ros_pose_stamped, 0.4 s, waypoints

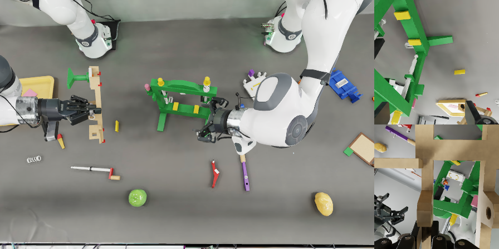R 524 -302 352, -17 92 -37, -87 -31 -39, 13. L 560 50 335, -36 -60 -72, 92 -34 -18, 85. Camera 827 39 1061, -32 -4 -95, 0 100 -4
right_pose: {position: {x: 0.5237, y: -0.3020, z: 0.3516}, orientation: {x: -0.734, y: 0.381, z: 0.345, w: 0.445}}
right_gripper: {position: 0.0125}
left_pose: {position: {x: 0.5596, y: 0.0496, z: 0.3354}, orientation: {x: 0.740, y: 0.558, z: -0.348, w: 0.140}}
left_gripper: {position: 0.0847}

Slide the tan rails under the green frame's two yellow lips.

right_pose: {position: {x: 0.4882, y: -0.3135, z: 0.3343}, orientation: {x: -0.758, y: 0.226, z: 0.279, w: 0.544}}
right_gripper: {position: 0.0005}
left_pose: {position: {x: 0.5411, y: 0.0404, z: 0.3503}, orientation: {x: 0.849, y: 0.476, z: -0.210, w: 0.093}}
left_gripper: {position: 0.0850}
